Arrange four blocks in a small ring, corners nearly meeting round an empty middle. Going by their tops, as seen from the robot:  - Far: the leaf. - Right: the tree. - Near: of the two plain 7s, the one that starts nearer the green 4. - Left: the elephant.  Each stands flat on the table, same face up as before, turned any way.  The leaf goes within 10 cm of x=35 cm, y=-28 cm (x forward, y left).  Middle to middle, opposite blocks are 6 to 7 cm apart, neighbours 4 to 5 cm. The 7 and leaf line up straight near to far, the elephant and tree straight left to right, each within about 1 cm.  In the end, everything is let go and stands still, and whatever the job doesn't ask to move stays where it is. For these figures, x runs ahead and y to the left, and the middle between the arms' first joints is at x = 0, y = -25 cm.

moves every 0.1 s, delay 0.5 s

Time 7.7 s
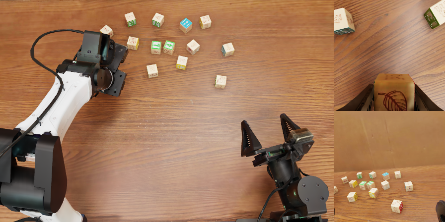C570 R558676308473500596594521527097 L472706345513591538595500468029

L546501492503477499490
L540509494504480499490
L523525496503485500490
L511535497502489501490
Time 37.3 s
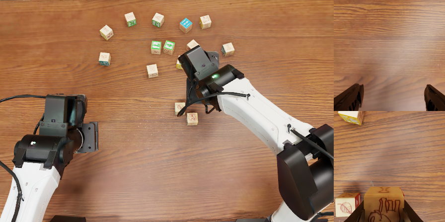C570 R523707334501592539600498502030 L450697305498592540600500504055

R490519493501503500490
R496514497501504500490
R497507500502503501490
R497501500502502501490
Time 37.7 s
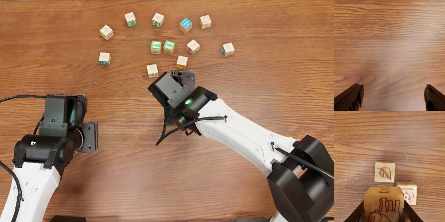C570 R511708323499592539600498507030 L450697305498592540600500504055

R498499500
R498498500
R498498500
R498498500
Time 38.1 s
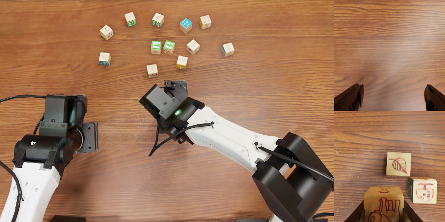C570 R509715322499592539600499506030 L450697305498592540600500504055

R498498500
R498498500
R498498500
R498498500
R498498500
R498497500
R498498500
R499498500
R499498501
R499498501
R499498500
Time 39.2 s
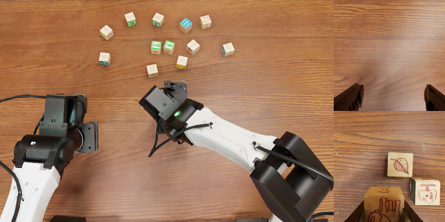C570 R508715322499592540600499505030 L450697305498592540600500504055

R499498500
R499498500
R499498501
R499498501
R499498500
R499498500
R499498500
R499498501
R499498501
R499498501
R499498501
R497507499
R496516497500500499490
R496524498
R497529499
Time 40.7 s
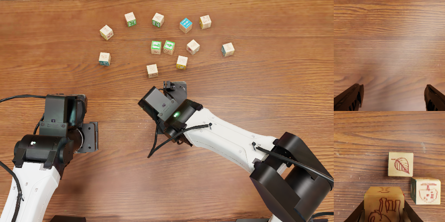C570 R508715322499592540600499504030 L450697305498592540600500504055

R498523502
R499518502499501500490
R499511502
R500507501
R501506500
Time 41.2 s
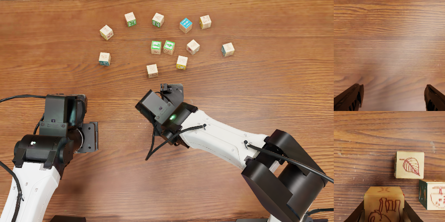C570 R506721322499591541600499505030 L450697305498592540600500504055

R500505500
R500504500
R500503500
R500502500
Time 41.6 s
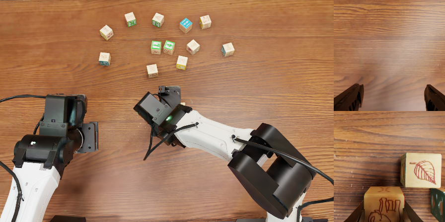C570 R505725323499591541600499504030 L450697305498592540600500504055

hold
hold
hold
R500501500500500500527
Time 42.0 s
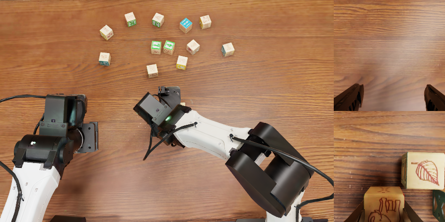C570 R505726323500591541600499504030 L450697305498592540600500504055

R500500500500500500527
R500500500500500500517
hold
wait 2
R495483502503500503500
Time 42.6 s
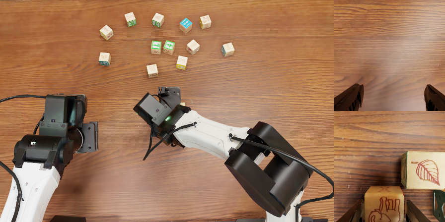C570 R505726323500591540600499504055 L450697305498592540600500504055

R489466504505500506500
R490456500505500506500
R491448498506500506500
R492440495506498506500
R496439492504496505500
R501442507505494505500
R504444525506492506500
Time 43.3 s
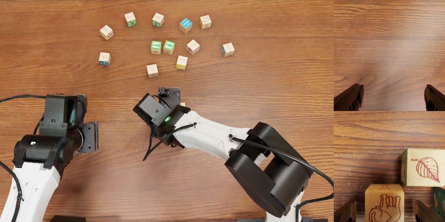C570 R505724321500592540600498504056 L450697305498592540600500504055

R509464548503486503500
R516483564501481500500
R517491570500475499500
R516498567499470498500
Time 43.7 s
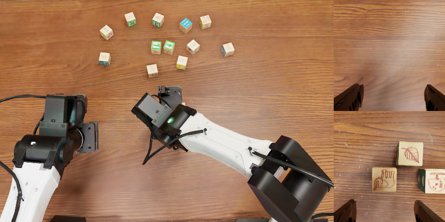C570 R505711318498591541600499506056 L450697305498592540600500504055

R514494566499467499500
R512488568501466501500
R512487566501466501500
R512489563501467501500
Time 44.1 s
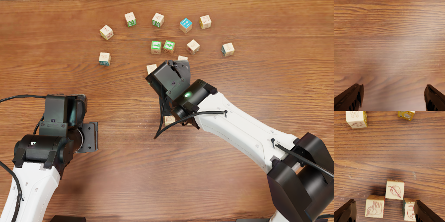C570 R512704337493590543599500515056 L450697305498592540600500504055

R510491556502470502500
R509493551502473503500
R507500539501477503500
R504507532501481504500
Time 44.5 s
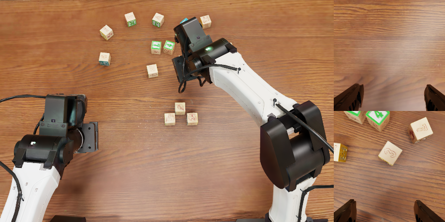C570 R520704361486591539592498538056 L450697305498592540600500504055

R500513520501486504500
R497515512502490504500
R496513504500493503500
R497513497498494503500
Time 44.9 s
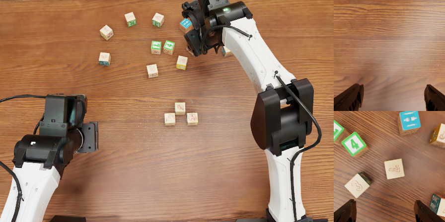C570 R526704379479592534582498557056 L450697305498592540600500504055

R495513494497495503500
R492511494497495503500
R492507495498496503500
R495505496498496503500
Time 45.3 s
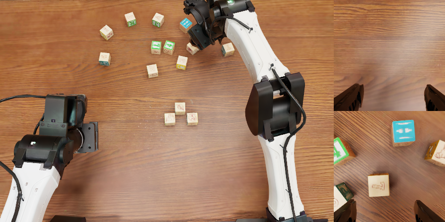C570 R526710385476591533577497564056 L450697305498592540600500504055

R496505496498497503500
R495504496498497503500
R495504496498497503500
R495504496498497503500
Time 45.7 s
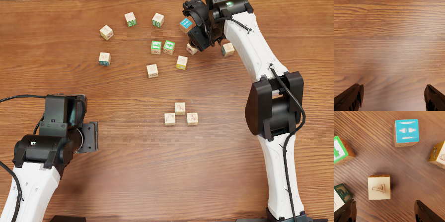C570 R526712384475592531576498565056 L450697305498592540600500504055

R496504496498497503500
R495504496498497503500
R496503497499497503500
R497503497499497502500
R497503497499497502500
R498500498499498502500
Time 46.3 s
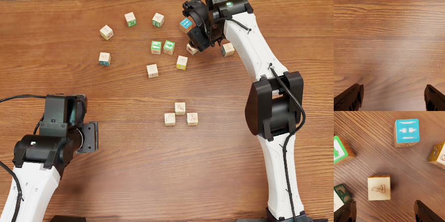C570 R526712384475592531575499566056 L450697305498592540600500504055

R498500498499498502500
R498500498499498502500
R498500498499498502500
R498500498499498502500
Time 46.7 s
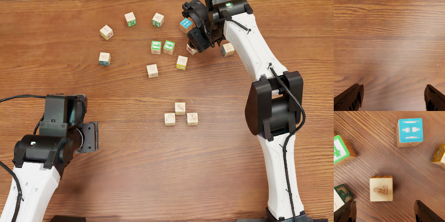C570 R525713384474592530575499566056 L450697305498592540600500504055

R498500498499498502500
R497500498499498502500
R498500498
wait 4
R497510499499499500491
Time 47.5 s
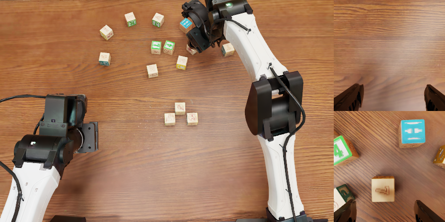C570 R525713383473591530574500567056 L450697305498592540600500504055

R494520499498499500491
R494529499498499500495
R495535498
R495530497
R495523498500499500500
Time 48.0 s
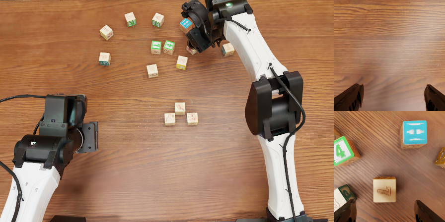C570 R525713383472591530574501567052 L450697305498592540600500504055

R495514499
R496509499
R496504500
R496503501
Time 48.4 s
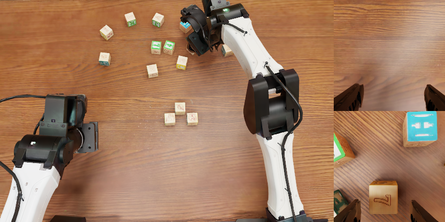C570 R524722384472592528574502568047 L450697305498592540600500504055

R496503500
R496503501
R496502501
R496502500
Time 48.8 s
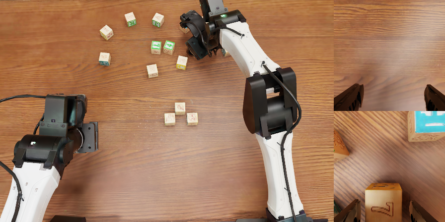C570 R524725383472592528574502568047 L450697305498592540600500504055

R496502500
R496502500
R496502500
R496502500
R496502500
R496502500
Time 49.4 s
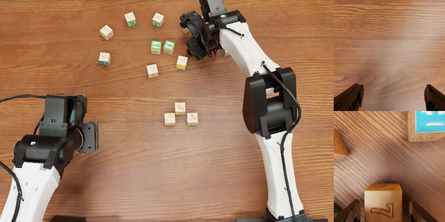C570 R524726384472592529574501568047 L450697305498592540600500504055

R496502500
R496502500
R496502500
R496502500
R496502500
R496502500
R496502500
R496502500
R496501500
R497501499
R499500500
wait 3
R501500500500500500471
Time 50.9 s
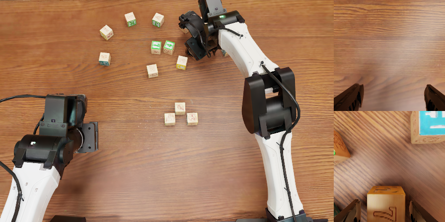C570 R523726383472592528573501568047 L450697305498592540600500504055

R500500500500500500471
R500500500500500500486
R501500500500500500490
R501500500500500500490
R501500500500500500490
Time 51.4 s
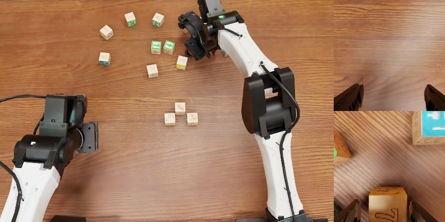C570 R523726383472592529573501568032 L450697305498592540600500504055

R499479506504500501490
R497456512508500502490
R497447512508500502490
R497439512508500502490
R498432506507503502490
R499429501506506502490
R500436478504509501490
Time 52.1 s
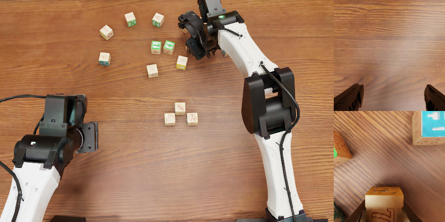C570 R523726383472592528573502568029 L450697305498592540600500504055

R501439460504513500490
R500449442504518500490
R499463437505522500490
R500476436505526500490
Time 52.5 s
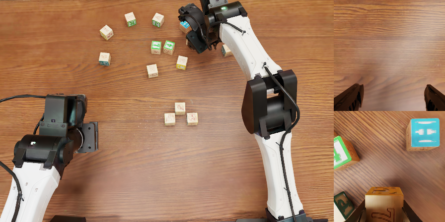C570 R523717383472592526573503568029 L450697305498592540600500504055

R502483438504529500490
R503482442504531501490
R503480444505532501490
R504480446506532501490
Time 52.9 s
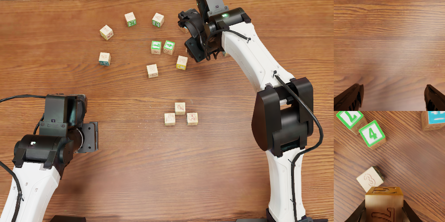C570 R521707365474592530580503560029 L450697305498592540600500504055

R504481447506531501490
R505484453506529501490
R506487458506527501490
R505495468506523501490
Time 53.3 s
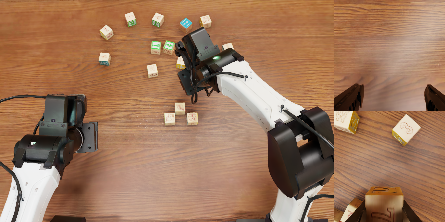C570 R518707341483593533591502541029 L450697305498592540600500504055

R503501476507520501490
R504511487506516500490
R504516496505512499490
R505510503505509499490
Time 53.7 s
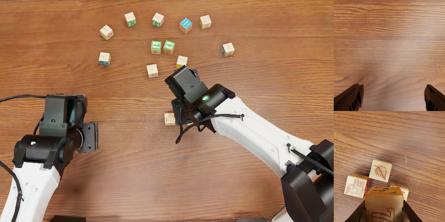C570 R516707321492593535598501522029 L450697305498592540600500504055

R505507505504507498490
R505501505504505499490
R504498506505504499490
R505497505505504499490
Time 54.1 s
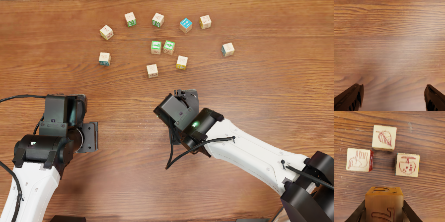C570 R515712313496593537600501510029 L450697305498592540600500504055

R506496505504504498490
R506496504504504498490
R505495505504503498490
R505495505504503498490
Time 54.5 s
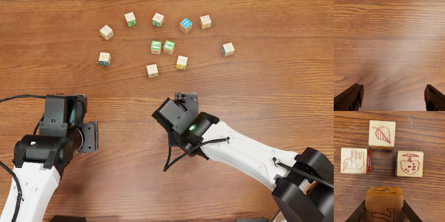C570 R515715313497593537600501507029 L450697305498592540600500504055

R505495505504503498490
R505495505504503498490
R505495505504503498490
R505495505504503498490
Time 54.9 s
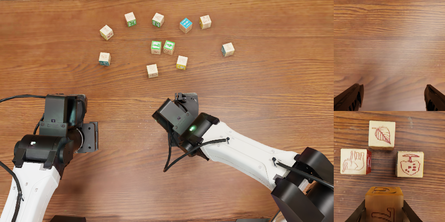C570 R515716313497593538600501507029 L450697305498592540600500504055

R504496504503503499490
R503496502502502499490
R502497501
R501497501
R501497500
R501497500
R501497500
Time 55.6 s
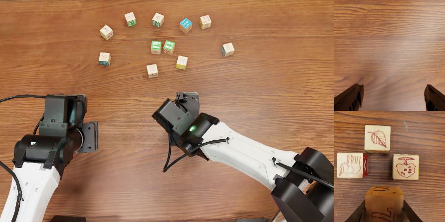C570 R516715314499592540600499505029 L450697305498592540600500504055

R501498500
R501498500
R500498500
R500498500
R500498500
R500498500
R500498500
R500498500
R500498500
R499507498
R497516496
R496523498
R496528500
R498526502
R499522503
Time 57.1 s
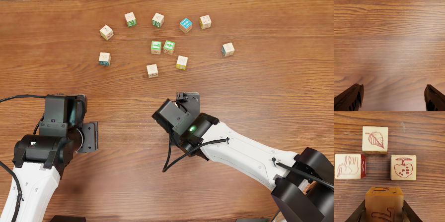C570 R516715314500591541600499504029 L450697305498592540600500504055

R499515502
R500512502
R500509501
R499508501
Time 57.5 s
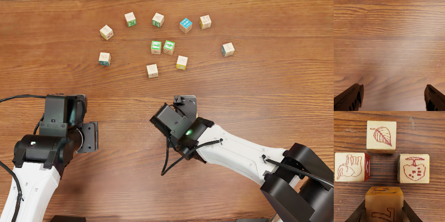C570 R514722315499591541600500504029 L450697305498592540600500504055

R500507501
R499506501
R499505501
R499504501
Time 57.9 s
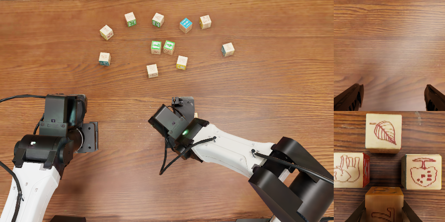C570 R513724315499591541600499504029 L450697305498592540600500504055

R499504501
R499504501
R499504501
R499504501
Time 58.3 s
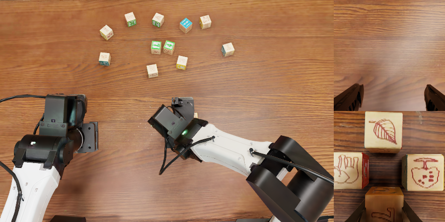C570 R513725315499591541600499504029 L450697305498592540600500504055

R500503501
R500502500
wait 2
R500501500500500500528
R500501500500500500528
R501501500500500500517
hold
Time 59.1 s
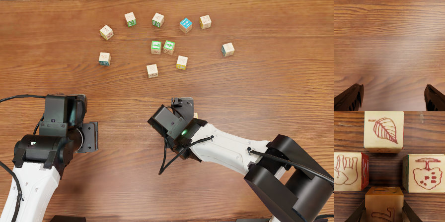C570 R513726315499591541600499504029 L450697305498592540600500504055

hold
hold
R496485502502500503500
R490469504505500505500
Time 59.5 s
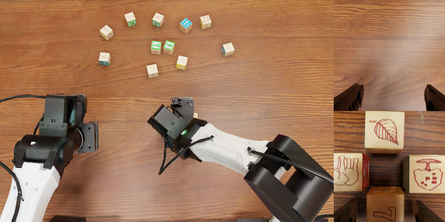C570 R513726315499591541600499504056 L450697305498592540600500504055

R491460500505500505500
R490451498505500506500
R494441493505500506500
R499436487504501505500
R523443488504502505500
R543452492504503506500
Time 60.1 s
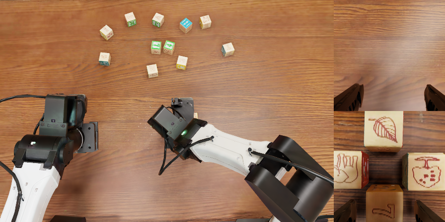C570 R514724314500591540600498504056 L450697305498592540600500504055

R564467496503502504500
R575481497
R573487498500496499500
R568488498499493499500
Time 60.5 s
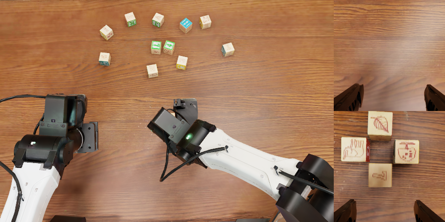C570 R516709308500591541600498505056 L450697305498592540600500504055

R560488497499491499500
R552489497498490500500
R541487499499488500500
R534483502501488501500
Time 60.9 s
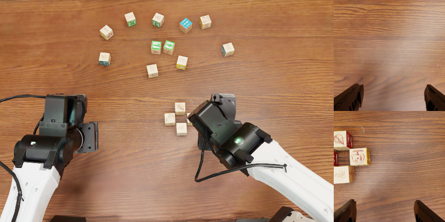C570 R541700309501589545600501495056 L450697305498592540600500504055

R525484502502488501500
R519483503503490502500
R508492502501490502500
R501500501499490503500
